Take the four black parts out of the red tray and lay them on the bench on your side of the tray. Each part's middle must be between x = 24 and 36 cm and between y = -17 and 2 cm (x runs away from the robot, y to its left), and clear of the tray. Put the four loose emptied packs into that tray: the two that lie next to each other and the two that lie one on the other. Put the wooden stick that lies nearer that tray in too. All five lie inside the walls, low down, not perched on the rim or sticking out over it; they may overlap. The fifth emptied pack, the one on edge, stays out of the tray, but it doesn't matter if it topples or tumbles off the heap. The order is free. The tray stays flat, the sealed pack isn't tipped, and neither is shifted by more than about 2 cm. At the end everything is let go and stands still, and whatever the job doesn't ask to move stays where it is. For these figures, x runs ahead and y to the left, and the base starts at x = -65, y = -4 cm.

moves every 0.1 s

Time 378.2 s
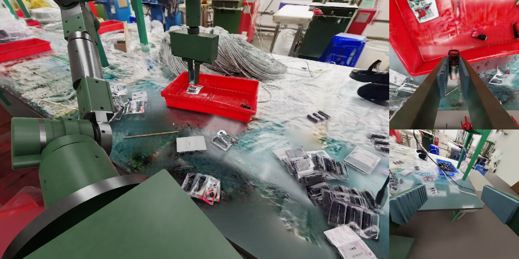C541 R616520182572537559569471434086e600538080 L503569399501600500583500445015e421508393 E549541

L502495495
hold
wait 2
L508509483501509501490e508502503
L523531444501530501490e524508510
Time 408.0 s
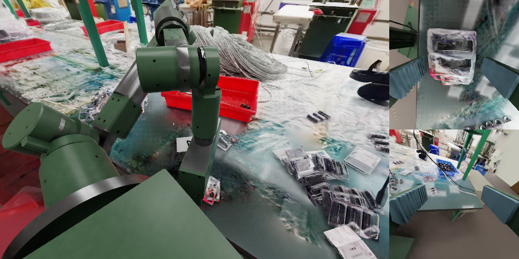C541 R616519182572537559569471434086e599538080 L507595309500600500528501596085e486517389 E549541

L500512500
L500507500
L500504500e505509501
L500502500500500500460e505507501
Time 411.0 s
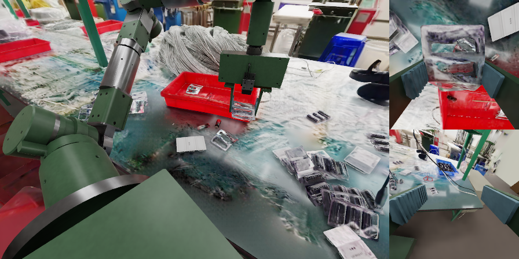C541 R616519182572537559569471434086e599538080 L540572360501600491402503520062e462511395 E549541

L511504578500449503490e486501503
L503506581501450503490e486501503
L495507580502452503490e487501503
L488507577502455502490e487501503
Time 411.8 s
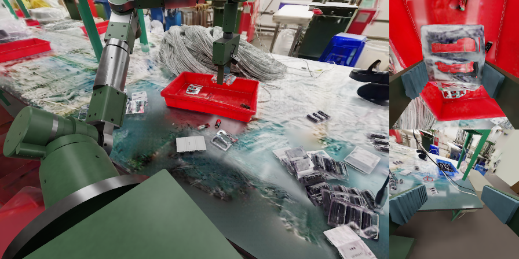C541 R616520182572537559569471434086e599538080 L532578422501600499454499411062e453512398 E549541

L484502530502482502490e496501501
L490501517501490501490e497500501
L496500506500497500490e498500500
hold
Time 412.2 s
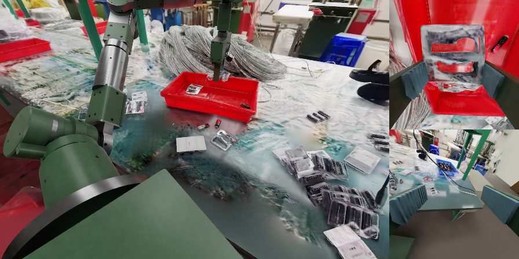C541 R616520182572537559569471434086e599538080 L529578428500600500466500406062e452513398 E549541

hold
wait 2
L500506500
L500512500
L500514500
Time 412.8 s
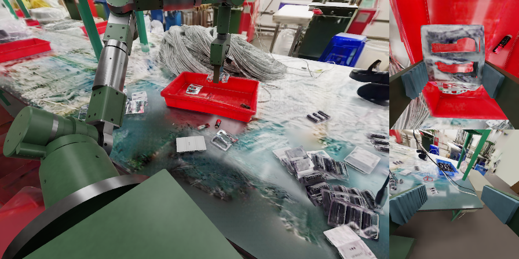C541 R616520182572537559569471434086e599538080 L529581429500600500466500406062e452514398 E549541

L500514500
L500514500
L500514500
L500513500
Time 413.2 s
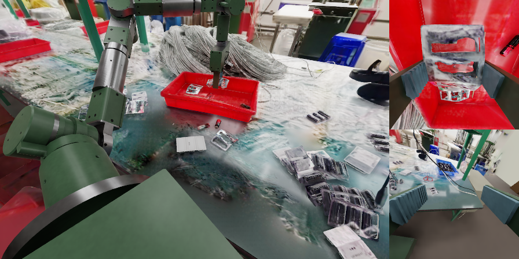C541 R616519182572537559569471434086e599538080 L529587429500600500466500406062e451516400 E549541

L500513501501499500490
L500514501
L500514500
L500514500
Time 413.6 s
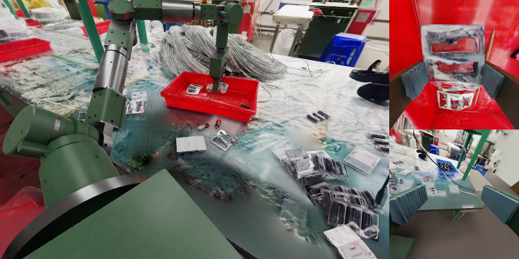C541 R616519182572537559569471434086e599538080 L529593429500600501467501406062e450518401 E549541

L500514500
L500509500
L500505500
L500503500500500500514
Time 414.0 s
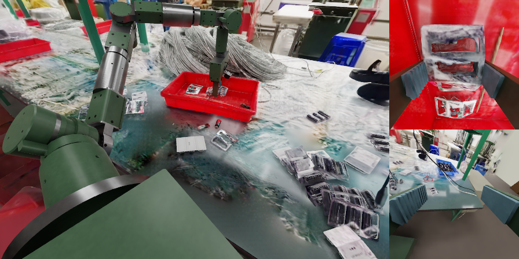C541 R616519182572537559569471434086e599538080 L529596429500600501467501406063e450520401 E549541

L500501500500500500512
L500500500500500500509
hold
hold
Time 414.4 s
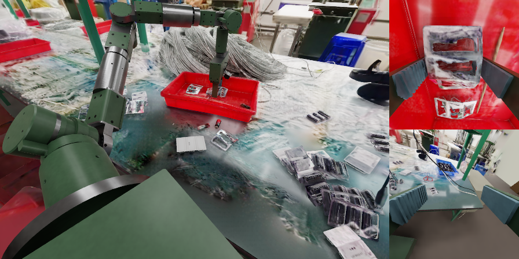C541 R616519182572537559569471434086e599538080 L529597429500600501467501406074e451519401 E549541

hold
L500479500
L500458500
L507453494500505500500
L513456488500510500500
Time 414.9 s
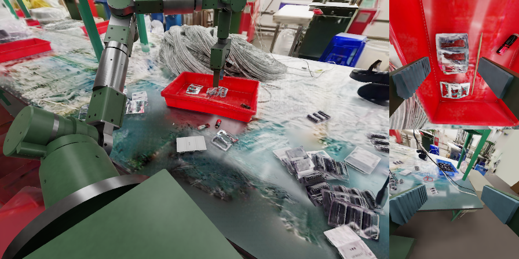C541 R616519182572537559569471434086e599538080 L530582427500600500463500407074e453514398 E549541

L521464481500510500460
L527470475500510500460
L516484484500506500476
L504496496500502500495
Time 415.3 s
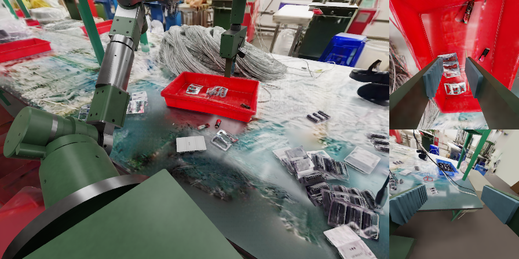C541 R616520181572537559569471434086e599538080 L538571419500600501452501412033e460508394 E549541

hold
hold
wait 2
L518506485501507500500e512500498
L550519455500521500500e537502492
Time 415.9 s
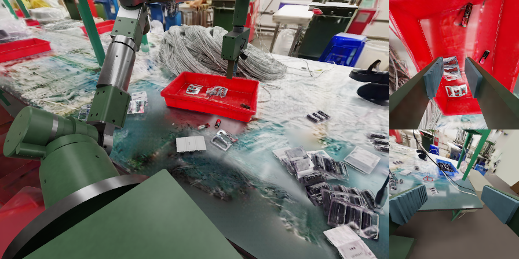C541 R616519182572537559569471434086e599538080 L543573415501600501444501417033e463509394 E549541

L554524446499523500500e542503490
L525513472500511500500e520502495
L504503494
hold
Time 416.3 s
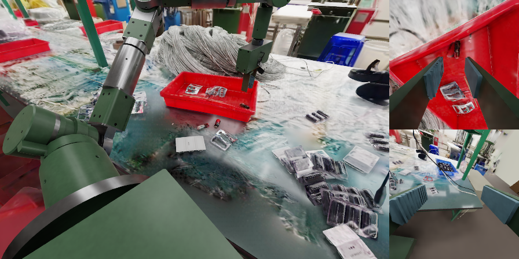C541 R616519182572537559569471434086e599538080 L554579404500600501432501427033e472510391 E549541

hold
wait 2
L500505499
L500511498
L500514498
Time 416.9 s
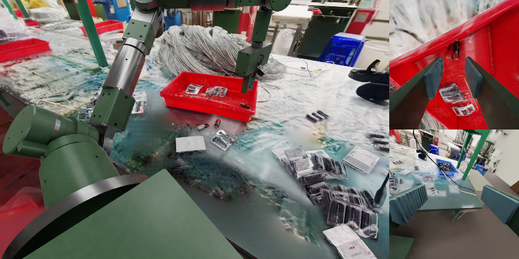C541 R616519182572537559569471434086e599538080 L554581403501600501431501427033e472510392 E549541

L500514498
L500512499
L500512499499501501500
L500513498
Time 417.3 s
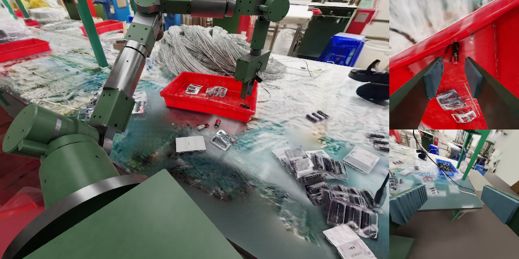C541 R616519182572537559569471434086e599538080 L554586402500600500431500427033e472512393 E549541

L500514497
L500513498
L499512498
L499512499
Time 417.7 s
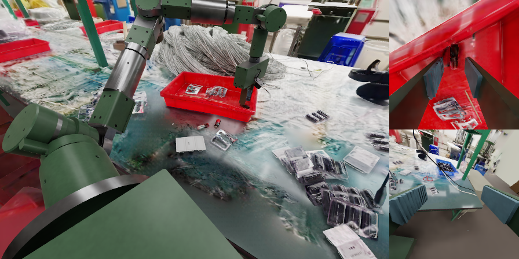C541 R616519182572537559569471434086e599538080 L554592401500600500431500428033e472515394 E549541

L500513500
L500514500
L500509500
L500505500
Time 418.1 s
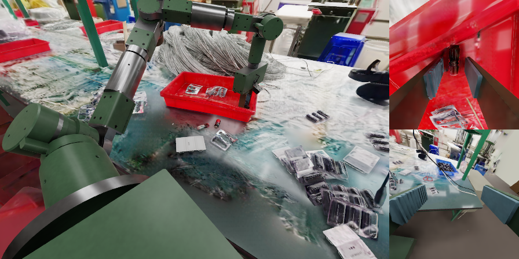C541 R616519182572537559569471434086e599538080 L554597401500600500431500428033e472517395 E549541

L500502500500500500467
L500501500500500500467
L500500500500500500484
L500500500500500500485
L500500500500500500485
L493481496
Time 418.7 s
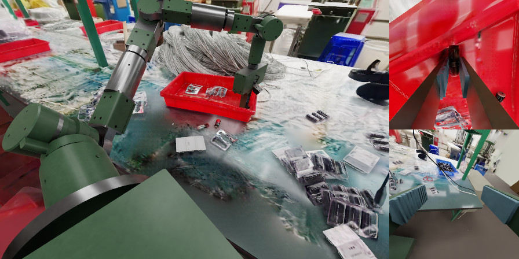C541 R616519182572537559569471434086e599538080 L553596401500600500431500428015e471516395 E549541

L485463493
L479459490500508499490
L474462488500517499490
L470467486500518500490
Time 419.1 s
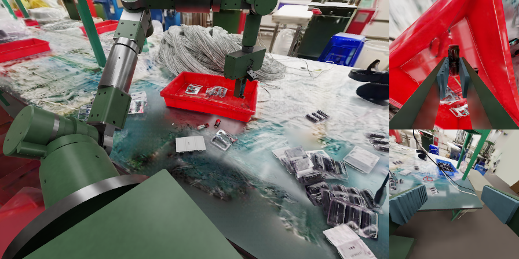C541 R616519182572537559569471434086e599538080 L544581396500600500420500440015e461510395 E549541

L467471484500518500490
L466472484500518500490
L466472484500518499490
L481484491500510499490
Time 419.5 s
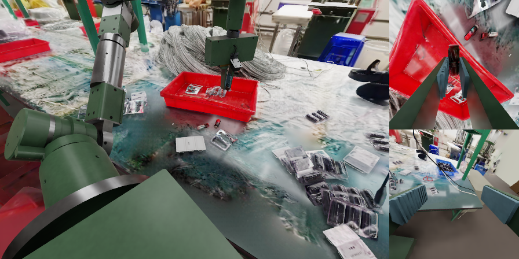C541 R616519182572537559569471434086e600538080 L530569390500600499407500463015e449508395 E549541

L495495498
L499499500
hold
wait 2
L497501499500502500490e498500500
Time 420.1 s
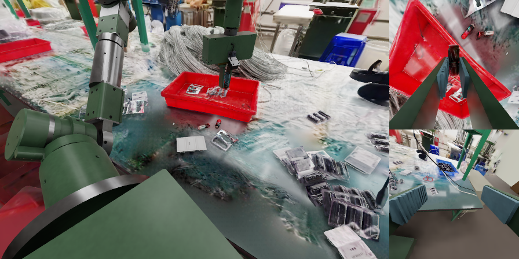C541 R616519182572537559569471434086e599538080 L529569390500600499407500464015e446508396 E549541

L490505496501510500490e490500500
L481509493501519500490e481500501
L473511490500525500490e473502501
L469514487500528500490e469504501
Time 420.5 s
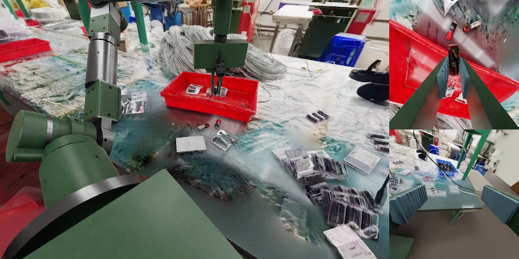C541 R616519182572537559569471434086e599538080 L519573386500600500400500495015e439508396 E549541

L470515484500529500490e469505500
L472514484500527500490e472505500
L478512487500521499490e477505499
L487507492499512499490e485504500
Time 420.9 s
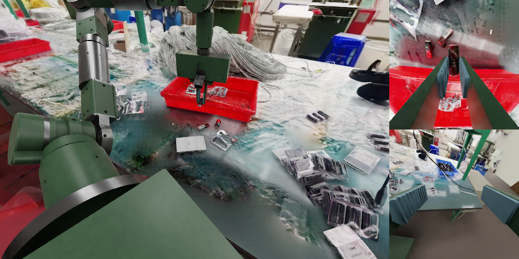C541 R616519182572537559569471434086e600538080 L509579380500600500405500531015e428510396 E549541

L495502497499504500490e495501500
hold
hold
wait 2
L500506500
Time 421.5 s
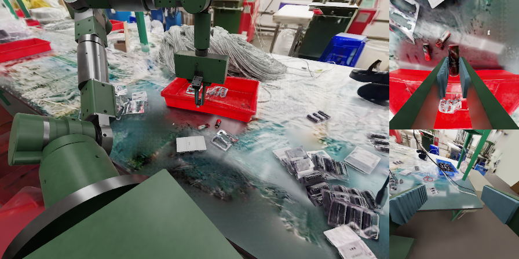C541 R616519182572537559569471434086e599538080 L508580379500600500406500533015e427511396 E549541

L500512500
L500514500
L500514501
L500514501
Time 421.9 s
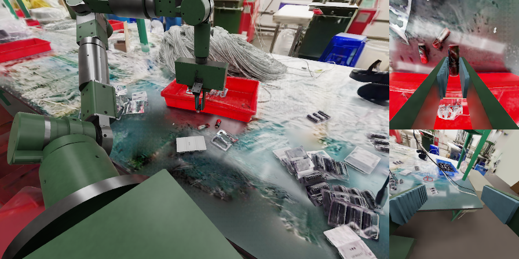C541 R616519182572537559569471434086e599538080 L508585380500600500406500533015e427513397 E549541

L500512500
L500512500
L500514500
L499514500
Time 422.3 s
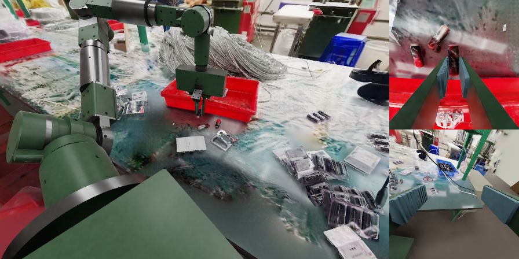C541 R616519182572537559569471434086e599538080 L508591380500600500406500533015e428515398 E549541

L499514500
L500514500501500500490
L500512500
L500508500
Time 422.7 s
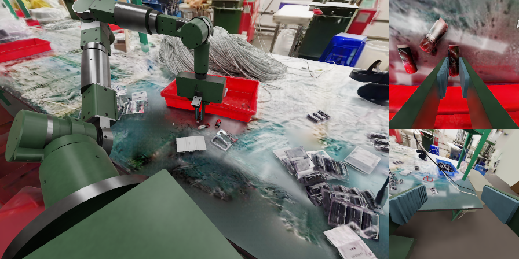C541 R616519182572537559569471434086e599538080 L508596380500600501406500533015e428517399 E549541

L500505501
L500502500500500500514
L500501500500500500510
L500500500500500500505
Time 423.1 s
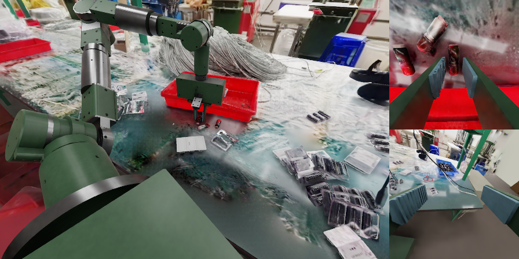C541 R616519182572537559569471434086e599538080 L508597380500600501406500534025e428518400 E549541

hold
hold
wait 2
L500484500
L500468500
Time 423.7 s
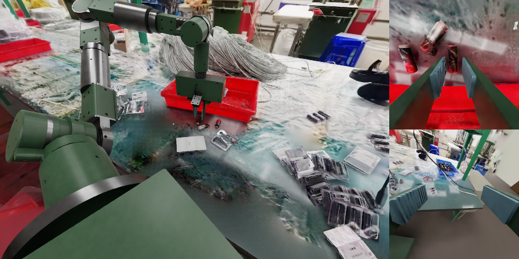C541 R616519182572537559569471434086e599538080 L508593380500600500406500533025e428516399 E549541

L507466492500506500500
L513470484500511500500
L517475479500512500540
L519478477500512500540
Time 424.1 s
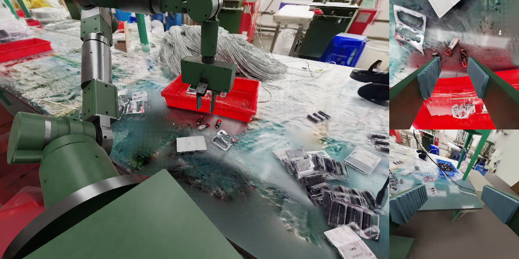C541 R616519182572537559569471434086e599538080 L514581372500600500412501547051e433508396 E549541

L510488487500507500540
L502498497500502500524
L500500500500500500508
hold
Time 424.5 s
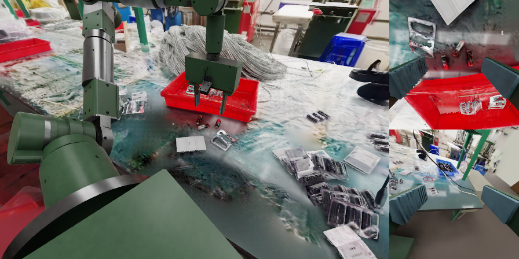C541 R616519182572537559569471434086e600538080 L515579370500600500414500551085e437506394 E549541

hold
hold
L504503496501502500500e507502502
L514511486502508501500e524508506
L524519474501515501500e542516510
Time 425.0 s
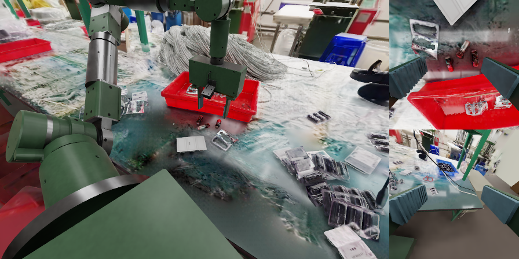C541 R616519182572537559569471434086e599538080 L519582366500600502418499558085e443509396 E549541

L528524464499518501500e550524511
L525523463498516501500e547526509
L516516474498511500500e531520505
L506507489499504500500e512509502
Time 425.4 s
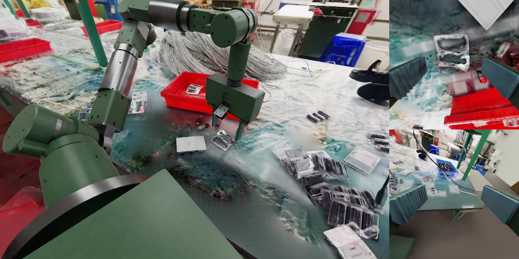C541 R616519181572537559569471434086e599538080 L528589353500600500431500573085e459517399 E549541

L501501498
hold
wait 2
L500506500
L499512499500498500500
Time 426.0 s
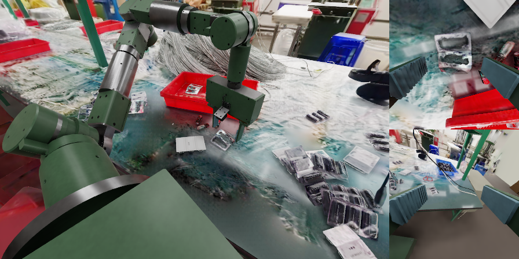C541 R616519182572537559569471434086e599538080 L528591353500600500431500572085e459518399 E549541

L499514499500497500500
L500514499500497500500
L500513499
L499508500
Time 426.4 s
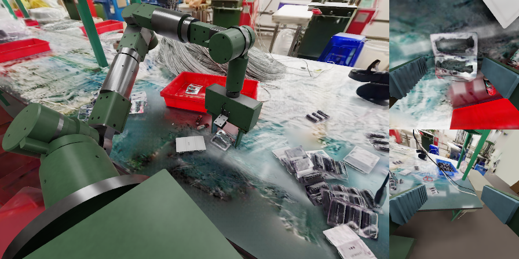C541 R616519182572537559569471434086e599538080 L528597353500600500429500570085e460520400 E549541

L500505500
L500504500
L500502500500499500460
L500500500500499500460
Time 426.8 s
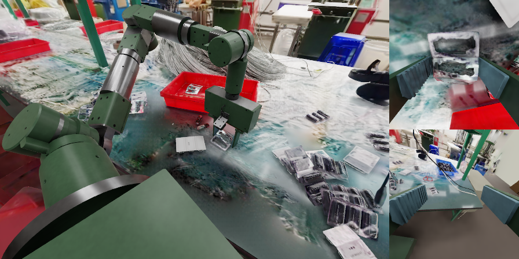C541 R616519182572537559569471434086e599538080 L528598353500600500428500570064e460521400 E549541

L500500500500500500460
L500500500500500500460
L500500500500500500460
L500500500500500500460
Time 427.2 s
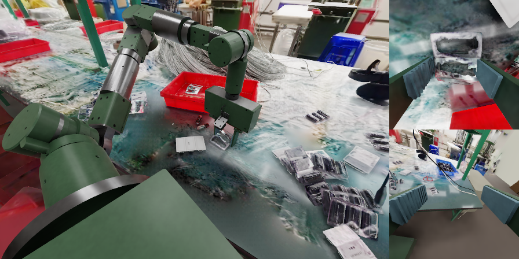C541 R616519182572537559569471434086e599538080 L528598353500600500428500570060e460520400 E549541

L500479500
L500459500
L506457512500495499490
L510462525500490499490
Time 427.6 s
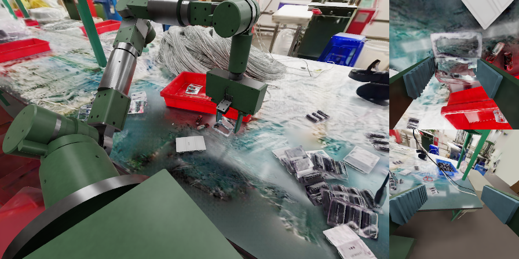C541 R616519182572537559569471434086e599538080 L530584356501600499424501565060e458515398 E549541

L511468532500489500490
L513472534500489500490
L507485519500494500490
L501496504
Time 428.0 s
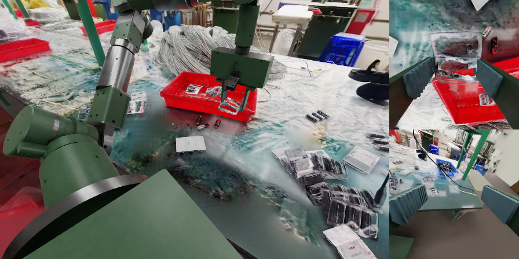C541 R616519182572537559569471434086e599538080 L533574367501600499417501556060e457512397 E549541

hold
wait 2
L504501506500498500490e502499499
L514502522499494501490e506498498
L524504542498490501490e511497497
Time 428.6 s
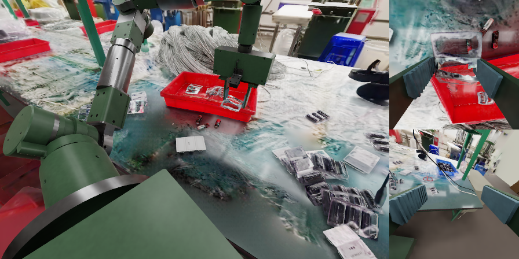C541 R616519182572537559569471434086e599538080 L538575374500600498414501551060e458512396 E549541

L527506558499487500490e513497496
L522507564501486500490e513498496
L514506558502488500490e511499497
L507504538501492500490e507499498
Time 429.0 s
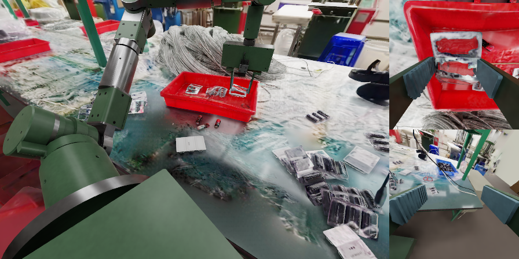C541 R616519182572537559569471434086e599538080 L546577399500600500406500534060e463511395 E549541

L502502515500497500490e503499499
L500500502
hold
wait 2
L501506501
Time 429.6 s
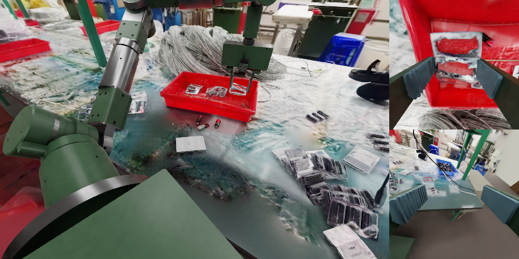C541 R616519182572537559569471434086e599538080 L546578401500600500406501533060e464511395 E549541

L501512501
L500514500
L500514500
L500514501
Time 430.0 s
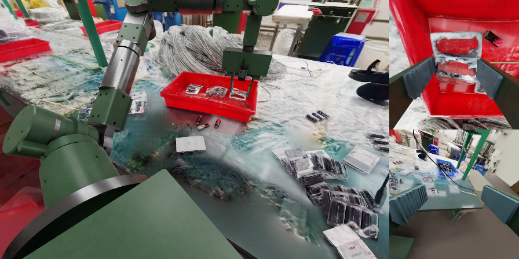C541 R616519182572537559569471434086e599538080 L547584401500600500406500534060e464513396 E549541

L500514500
L499508500
L499508501
L500512501
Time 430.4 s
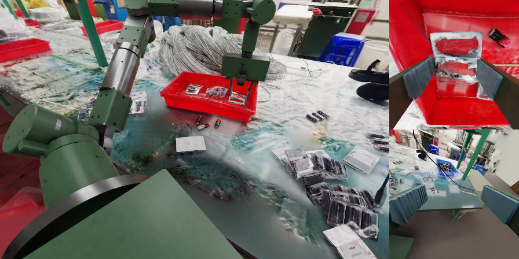C541 R616519182572537559569471434086e599538080 L547588401500600500406500534060e464515397 E549541

L500514500
L500513500
L500513501
L500514501
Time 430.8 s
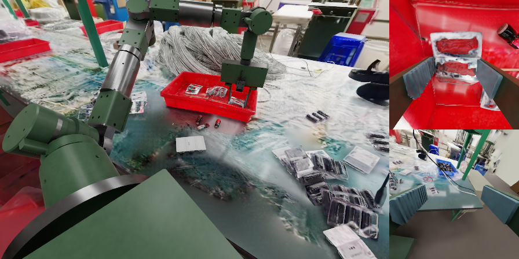C541 R616519182572537559569471434086e599538080 L547594401500600500406500534060e464517398 E549541

L500508500
L500504500
L500504500
L500502500501500500514
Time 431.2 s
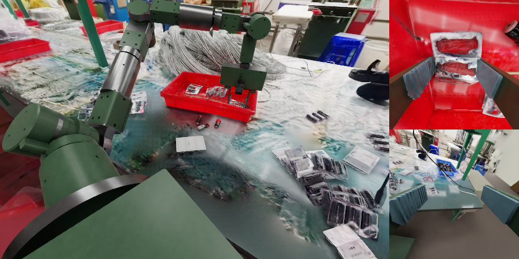C541 R616519182572537559569471434086e599538080 L547596401500600500406500534061e464518398 E549541

L500500500501500500513
L500500500500500500509
hold
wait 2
L500488500
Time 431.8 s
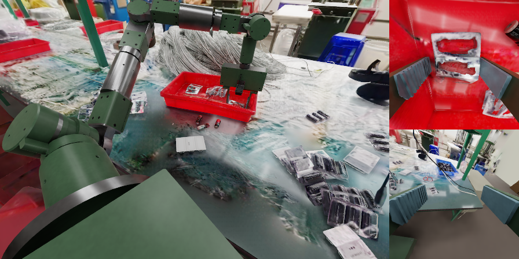C541 R616519182572537559569471434086e599538080 L547596401500600500406500533072e464518398 E549541

L500476500
L501471500500492500500
L500472500500483500500
L492475500501482499461
